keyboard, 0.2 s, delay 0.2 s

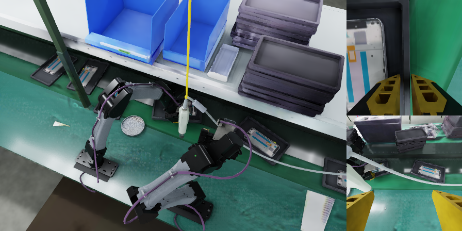R 179 852 477, 30 55 78, 93 2 -37, 93. L 25 1125 735, 33 94 -5, -8 -2 -100, 14. Camera 1152, 0 83 56, 100 0 0

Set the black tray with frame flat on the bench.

L> d1 f1 w1 x14
